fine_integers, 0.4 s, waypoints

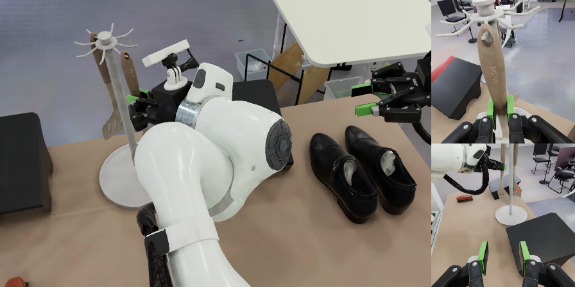R 473 -296 322, 25 92 -31, 97 -26 0, 48. L 577 111 317, 77 53 -35, 56 -83 -1, 18. Camera -10 93 857, 63 -14 -76, -22 -97 0
47266,-29619,32151,-16599,-12663,-12018,4809,57743,11138,31665,-22381,-6760,-15394,1797

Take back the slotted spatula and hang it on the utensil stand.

47255,-29615,32150,-16599,-12664,-12015,4754,58433,11750,31490,-21881,-6629,-15894,3
